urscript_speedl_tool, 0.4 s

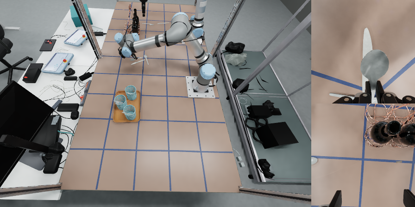R -88 701 1383, -3 100 4, -5 -4 100, 88. L -162 968 1072, 37 89 25, -50 -4 86, 12. Camera 1026, 4 87 49, 100 -4 0

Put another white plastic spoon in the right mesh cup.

speedl(in_tool([0.000, 0.000, 0.000, 0.00, 0.00, 0.00]), a=5) # right
rq_move(0) # right
speedl(in_tool([0.175, -0.214, -0.208, -0.08, 0.65, -0.06]), a=5) # left
rq_move(254) # left
